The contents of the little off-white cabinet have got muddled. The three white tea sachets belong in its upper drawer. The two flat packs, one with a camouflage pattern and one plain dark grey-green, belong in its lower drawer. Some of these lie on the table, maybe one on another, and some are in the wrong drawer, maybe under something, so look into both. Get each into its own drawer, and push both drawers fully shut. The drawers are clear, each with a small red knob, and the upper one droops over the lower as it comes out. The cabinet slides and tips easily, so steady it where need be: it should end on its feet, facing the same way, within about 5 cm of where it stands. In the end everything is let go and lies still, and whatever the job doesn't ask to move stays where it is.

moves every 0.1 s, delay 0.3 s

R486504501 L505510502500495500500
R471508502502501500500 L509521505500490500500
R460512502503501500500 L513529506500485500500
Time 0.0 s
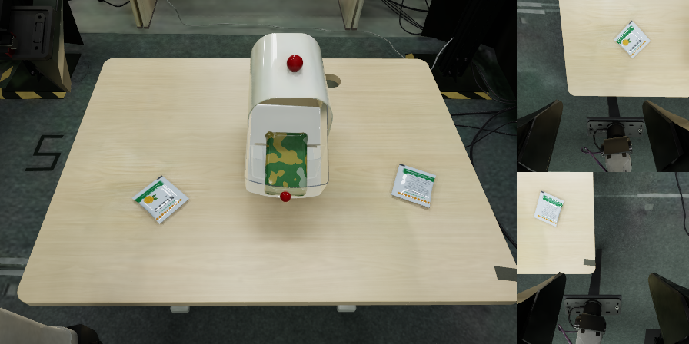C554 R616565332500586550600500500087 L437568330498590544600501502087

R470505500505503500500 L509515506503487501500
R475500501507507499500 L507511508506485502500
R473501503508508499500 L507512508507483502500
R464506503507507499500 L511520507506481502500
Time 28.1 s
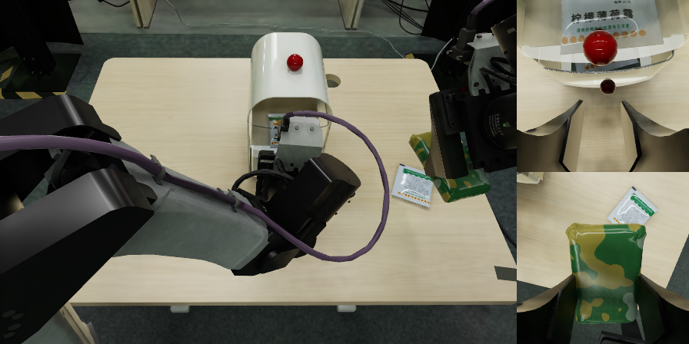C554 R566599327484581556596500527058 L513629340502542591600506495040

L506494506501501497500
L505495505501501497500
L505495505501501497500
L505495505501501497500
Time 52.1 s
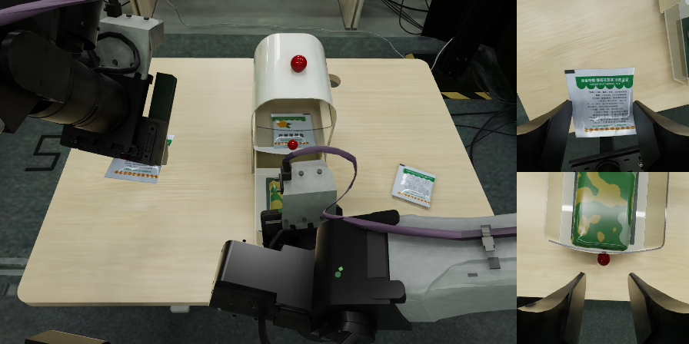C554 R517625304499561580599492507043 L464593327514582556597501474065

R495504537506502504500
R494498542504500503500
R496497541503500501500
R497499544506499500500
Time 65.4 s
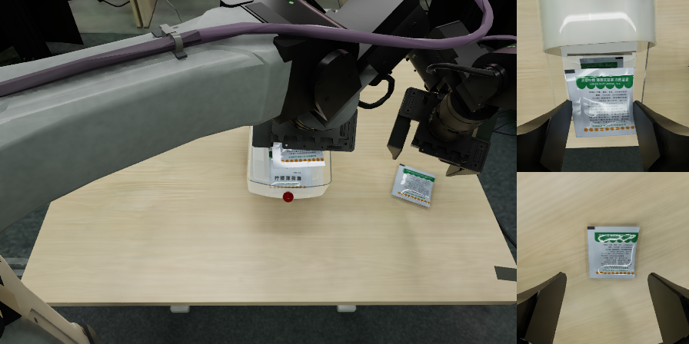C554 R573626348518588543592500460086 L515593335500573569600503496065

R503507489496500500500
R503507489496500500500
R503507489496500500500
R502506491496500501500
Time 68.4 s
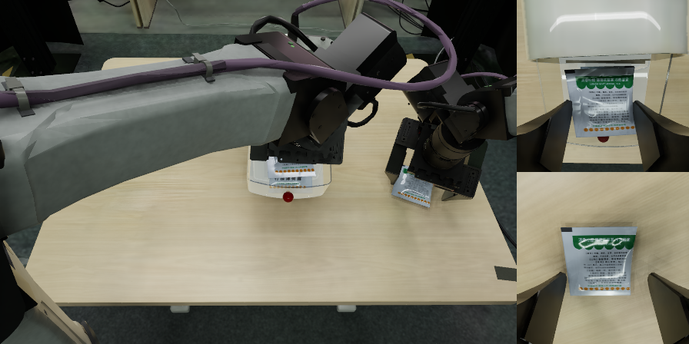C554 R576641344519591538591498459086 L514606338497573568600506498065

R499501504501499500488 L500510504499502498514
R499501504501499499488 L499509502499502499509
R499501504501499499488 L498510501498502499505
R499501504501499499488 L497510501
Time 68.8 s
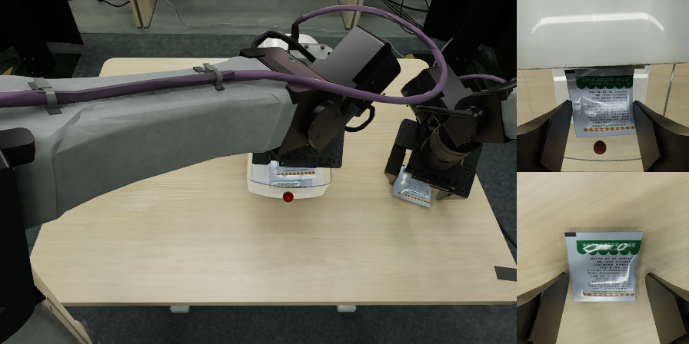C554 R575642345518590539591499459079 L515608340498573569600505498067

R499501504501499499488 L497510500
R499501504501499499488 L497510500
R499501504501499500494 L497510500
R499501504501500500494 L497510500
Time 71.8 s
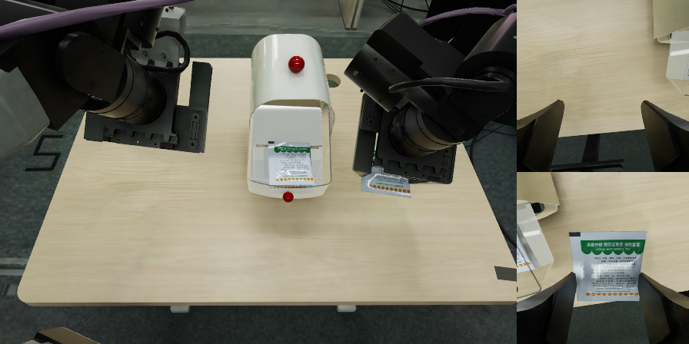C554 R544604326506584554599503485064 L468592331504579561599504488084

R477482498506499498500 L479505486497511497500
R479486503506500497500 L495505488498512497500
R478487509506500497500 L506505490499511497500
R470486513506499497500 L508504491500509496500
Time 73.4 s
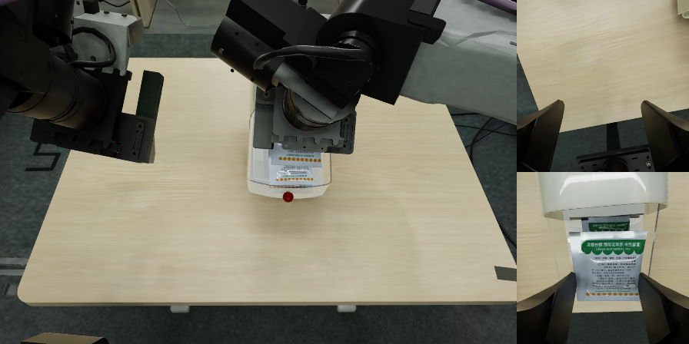C554 R514596333500577563600504495064 L457593327510582556598504478084

R501492500503500497500 L503502497501503498500
R504493498503500497500 L503502497501503498500
R504493498503500497500 L503502497501502498500
R504493498503500497500 L503502497501502498500
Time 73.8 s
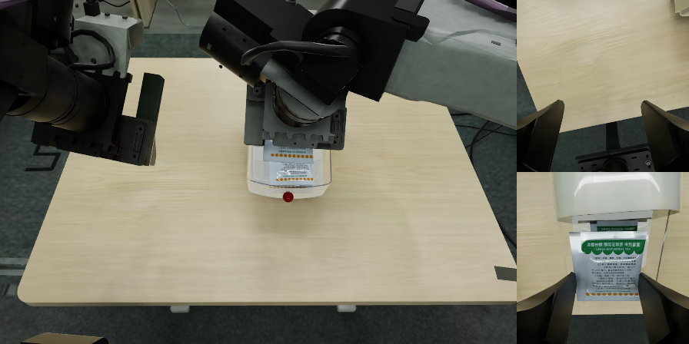C554 R512596334499577564600504496064 L458593327511582556597503477084

R504493499503500497500 L503502497501502498500
R504493499503500497500 L503502497501502498500
R504493499503500497500 L503502497501502498500
R504493499503501497500 L503501498501502498500
R504493499503501497500 L502499500
R503494499502500498500
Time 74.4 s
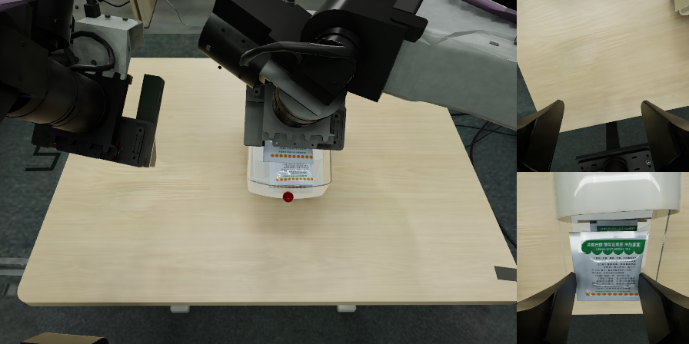C554 R512596334500577564600503497064 L458594326511582556597502477084

R503496499
R503496499
R503496499
R503496499
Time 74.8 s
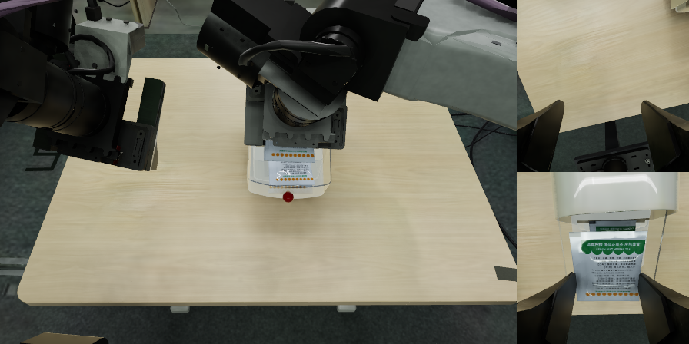C554 R512595333500576565600503497064 L458594326513582556597501475084

R503496499
R503496499
R503496499
R502496499
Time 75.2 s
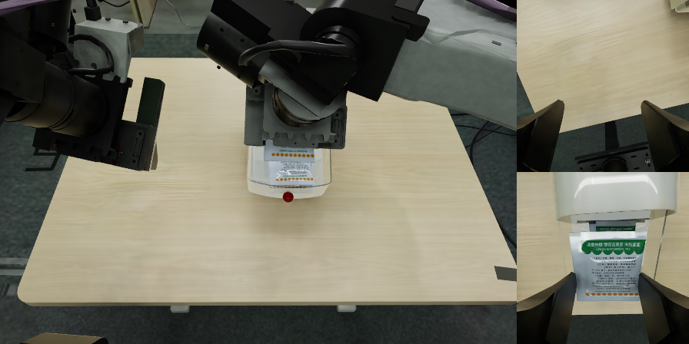C554 R512595333500576565600502497064 L458594326513582556597501475084

R501496500
R501496500
R500496500
R500496500
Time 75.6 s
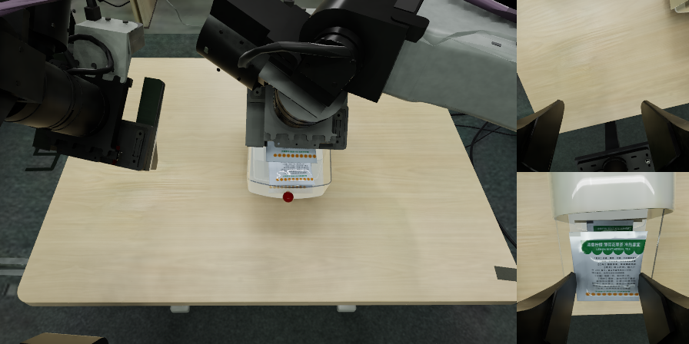C554 R513595333502576565600501497064 L458594326513582556597501475084

R500496500
R500497500
R500497500
R500511506
R501524511
R502527511501501500500
R500525513502501502500
R497519518504501506500
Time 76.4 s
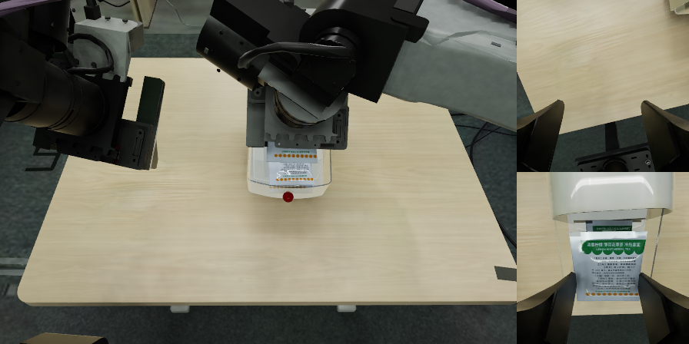C554 R513598333503576564600498497064 L458593326513582556597501475084

R498520518504501506500
R498518517503501506500
R495505514504501507500
R495497511504501507500
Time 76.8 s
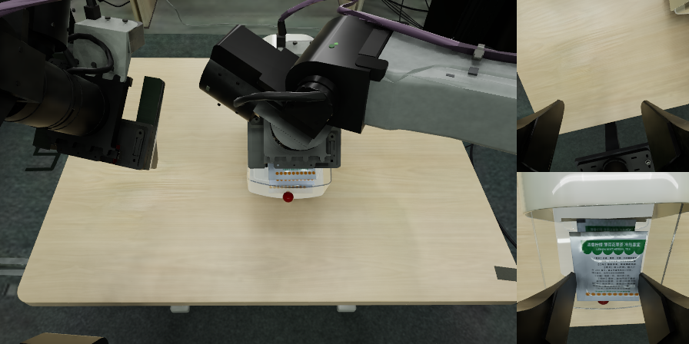C554 R514608334505577564600495498064 L458593326513582556597501475084

R497495508503501506514
R499495507502501504511
R501495506502501504508
R501495506501502504500
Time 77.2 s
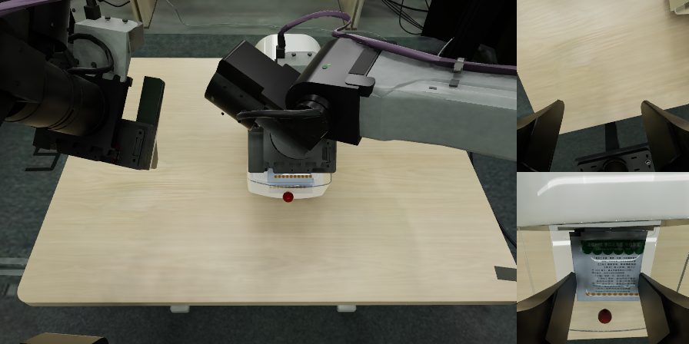C554 R513612337504576565600497498065 L458593326513582556597501475084

R501495506501502504500
R501495505501502504500
R501495505501502504500
R501495505501502504500
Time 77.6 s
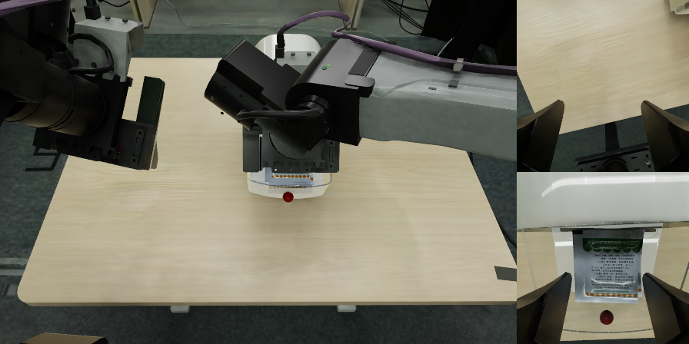C554 R513612337503576565600497498075 L458593326513582556597501475084

R502472499501502504500
R502449492501502504500
R501451478506500503494
R504466464510499503494
R507488457510498499490
R506502459513498500488
R503506468517499503488
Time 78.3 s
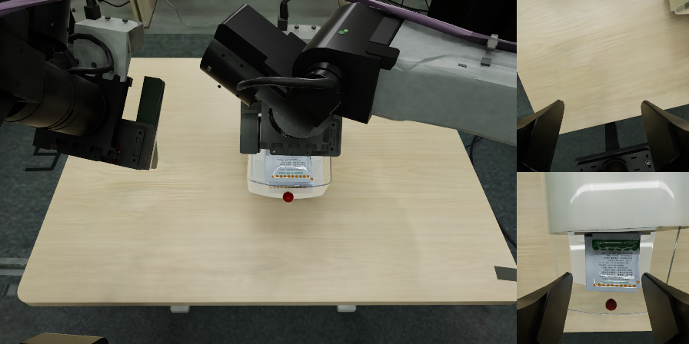C554 R512601334500572569600500499070 L458593326513581556597501475084

R503508473519500505488
R496512487519500509488
R492517502518500511488
R492518511516501511492
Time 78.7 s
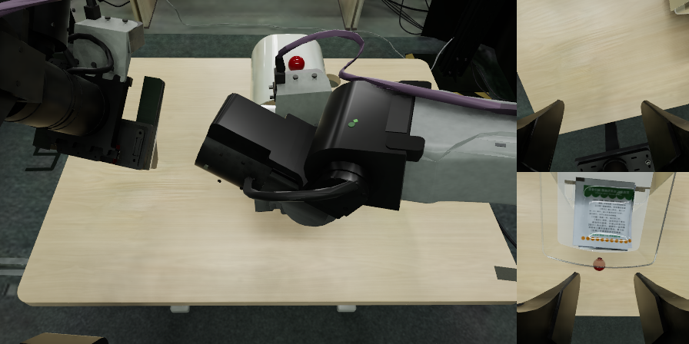C554 R515606320501567575599492506055 L458593326513581556597501475084

R491505526512501510500
R490491539509501510500
R491486542506501508500
R497485546504501505500
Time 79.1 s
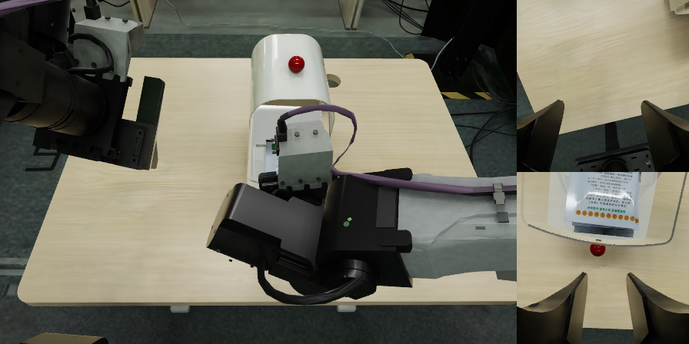C554 R515616317498556583599492508041 L458593326513581556597501475084

R496484543503499503500
R493483540502498504500
R490483540501498505500
R488486540501498505500
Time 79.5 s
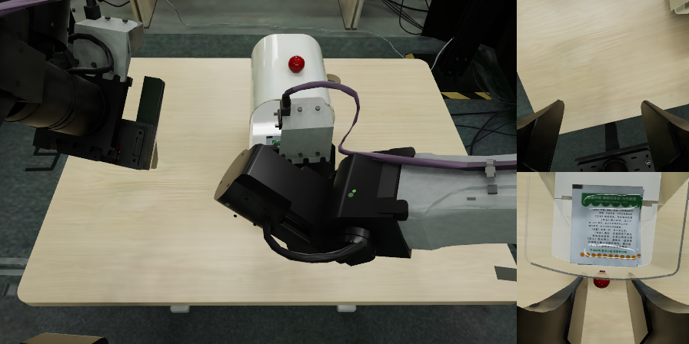C554 R515614330498551586600495505040 L458593326513581556597501475084

R487491535500497504500
R487494531500497504500
R487496520500497505500
R487497512500497505500
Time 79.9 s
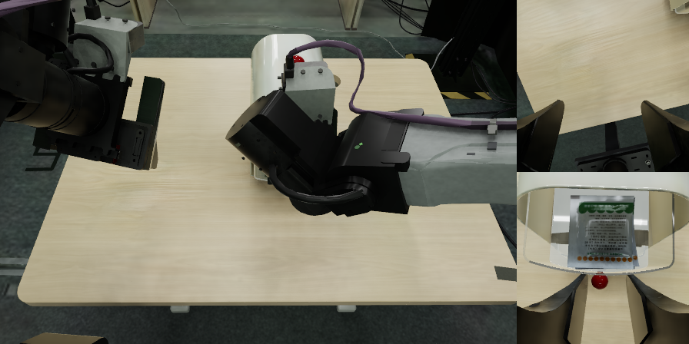C554 R516610340499550586600495504040 L458593326513581556597501475084

R487497508500497506500
R487496507501498506500
R490495493501498507500
R492494478501498507500
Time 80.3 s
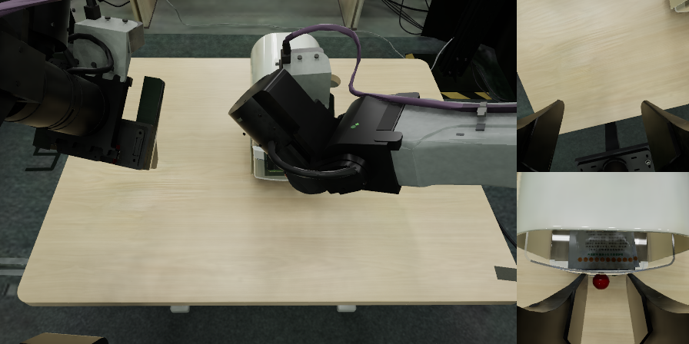C554 R516610345499551586600494505040 L458593326513581556597501475084

R495494467501499506500
R511490467498498506507
R528482475496498506507
R540480485494499505505
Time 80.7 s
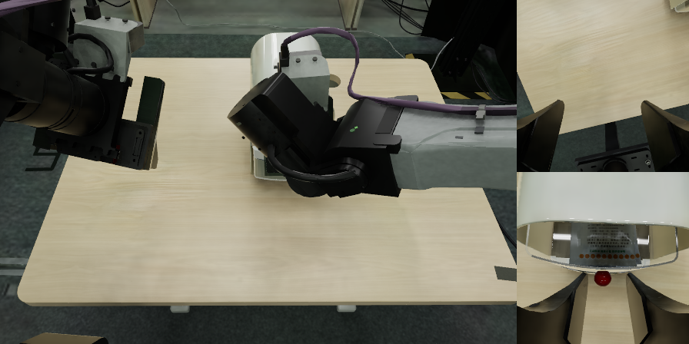C554 R515612341497552586600493507040 L458593326513581556597501475084

R543482491492498505509
R543489491490496503508
R543496489488494500505
R543497488488493499509
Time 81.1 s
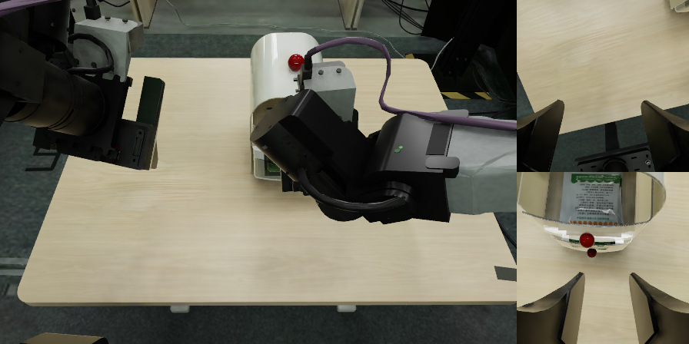C554 R522607335495553585600496509049 L458593326513581556597501475084

R542496487487492500508
R542497487487491500505
R542497486487491500509
R541498485487490499508
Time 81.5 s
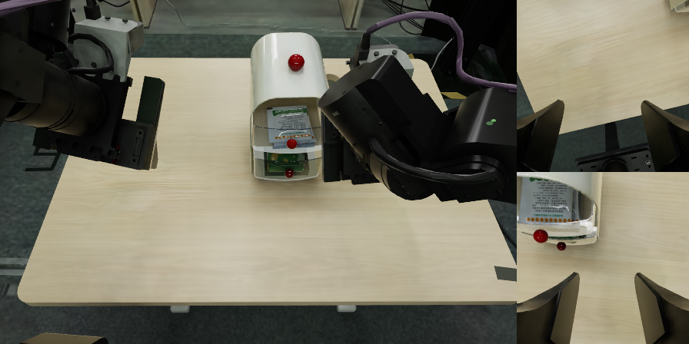C554 R538603334494560579599497510063 L458593326513581556597501475084

R539499484487490499505
R540500483487490499509
R539500482487489500508
R537500482487489500505
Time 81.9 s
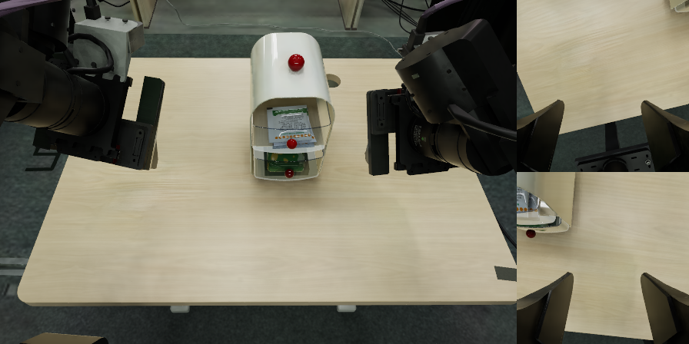C554 R551600333492567574599497513071 L458593326513581556597501475084

R523501484490490501500
R517502484491490501508
R513502485492490502508
R514500487493492502505
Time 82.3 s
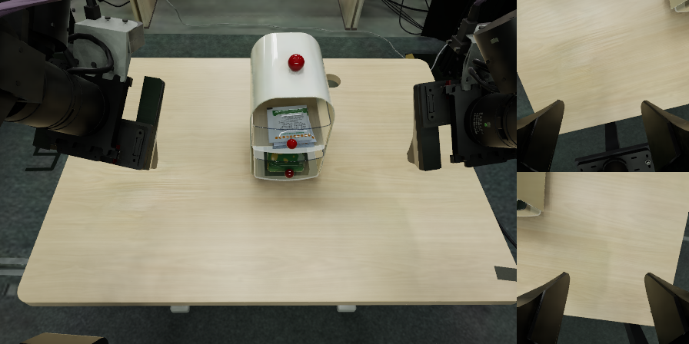C554 R567598331492574567599496516079 L458593326513581556597501475084

R513498489494493503500
R508498489495493503500
R505497491496494504500
R503495492497494505500
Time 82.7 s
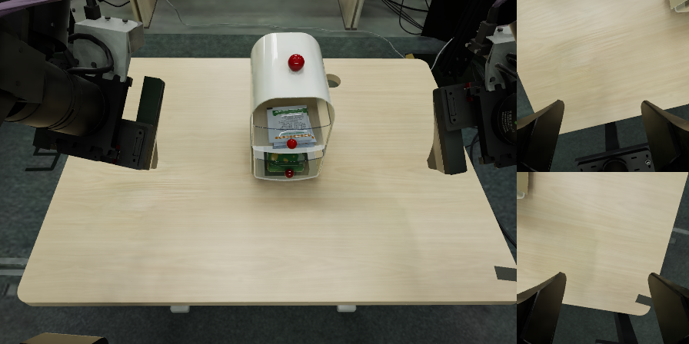C554 R573598329491578561598495521087 L458593326513581556597501475084

R503494493498494505500
R503493493498495505500
R501492494499495505500
R498492495499495505500
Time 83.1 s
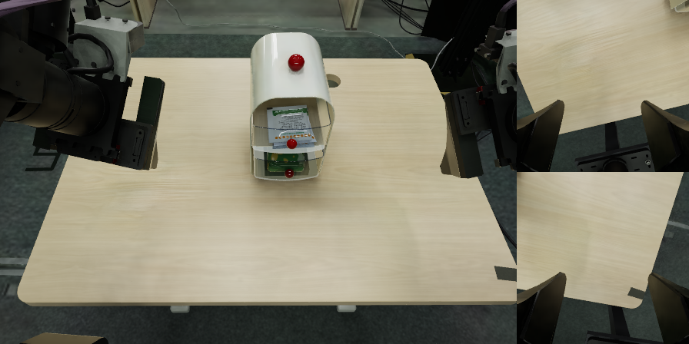C554 R576599328490581558597495523087 L458593326513581556597501475084

R495491496500496506500
R494491497501496506500
R493490498502497506500
R493490498502497506500
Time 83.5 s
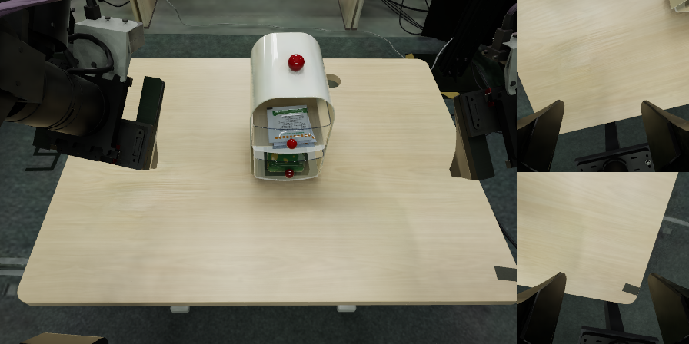C554 R579599327491583556597495524087 L458593326513581556597501475084

R493490498502497506500
R493490498502497506500
R493490498502497506500
R493490498502497506500
R493490498502497506500
R494491499502498505500
R496493500501499504500
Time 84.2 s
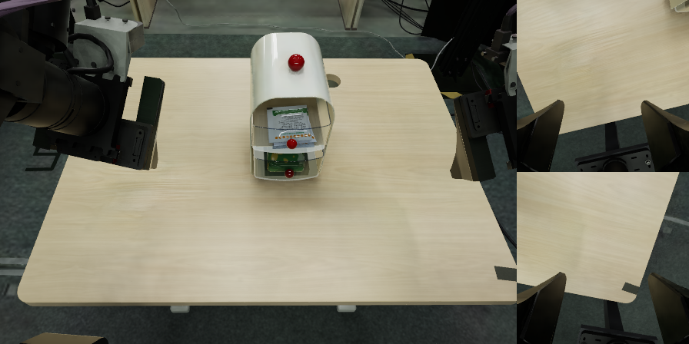C554 R578599327490583555597495525087 L458593326513581556597501475084

R497496501
R499498501
R499498501
hold
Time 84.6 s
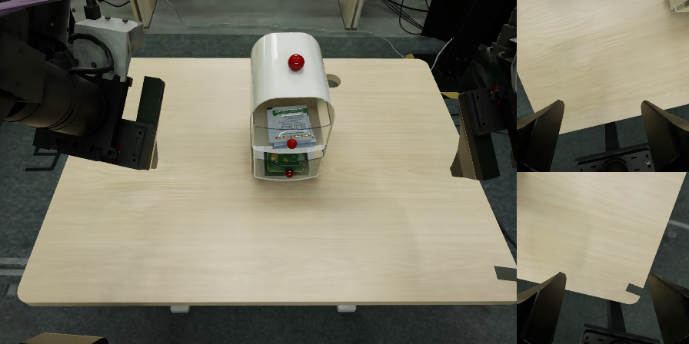C554 R577597326486581556596499527087 L458593326513581556597501475084

R499498501
R499498501
hold
hold
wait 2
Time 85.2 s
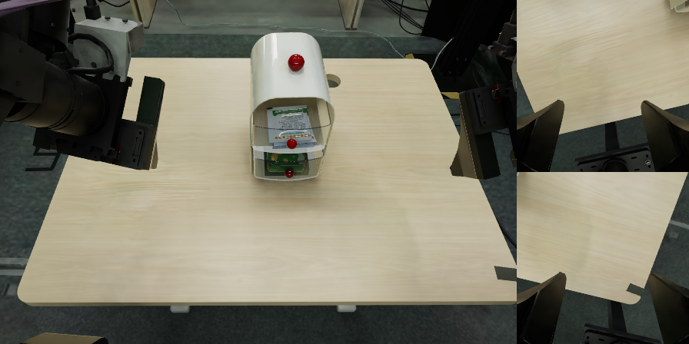C554 R577597327485581556596499527087 L458593326513581556597501475084

hold
hold
hold
hold
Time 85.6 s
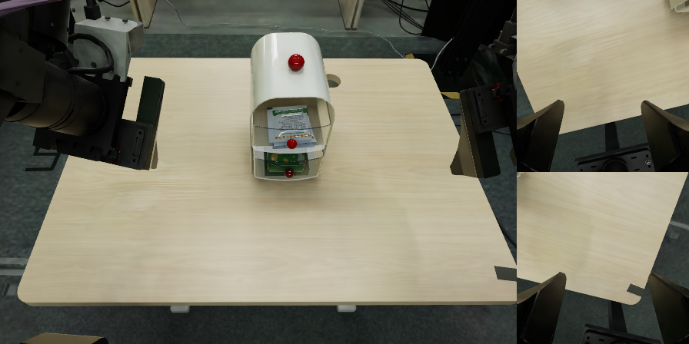C554 R577597327485581556596500527087 L458593326513581556597501475084

hold
hold
hold
hold
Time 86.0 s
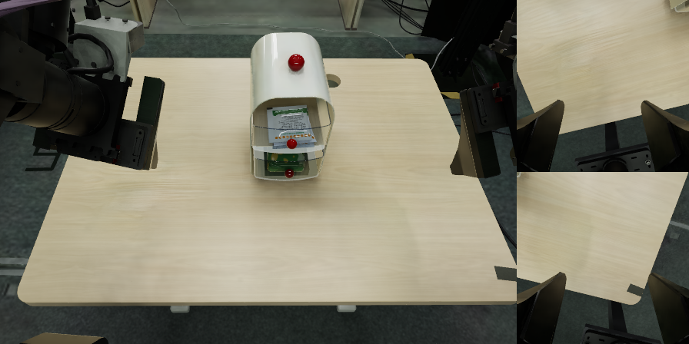C554 R577597327485581556596500527087 L458593326513581556597501475084

hold
hold
hold
hold
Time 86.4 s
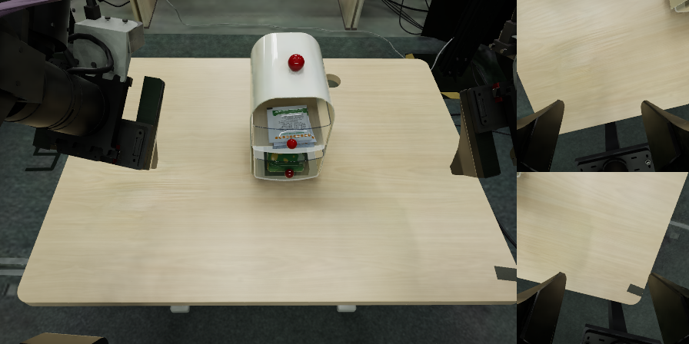C554 R577597327485581556596500527087 L458593326513581556597501475084

done
